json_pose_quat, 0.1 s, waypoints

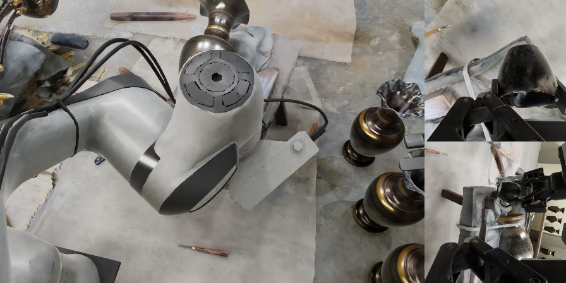R 298 -299 473, -11 90 -42, -10 41 91, 86. L 287 -32 369, 28 -7 -96, -73 63 -26, 64. Camera 3 -46 899, 51 11 -86, 22 -98 0
{"right": {"position": [0.298, -0.299, 0.473], "rotation": [0.020, 0.074, -0.838, -0.540], "gripper": 0.086}, "left": {"position": [0.287, -0.032, 0.369], "rotation": [0.115, -0.421, 0.895, -0.091], "gripper": 0.064}}

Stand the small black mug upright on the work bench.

{"right": {"position": [0.300, -0.302, 0.470], "rotation": [0.027, 0.073, -0.841, -0.535], "gripper": 0.085}, "left": {"position": [0.289, -0.033, 0.366], "rotation": [0.216, -0.321, 0.921, -0.041], "gripper": 0.024}}
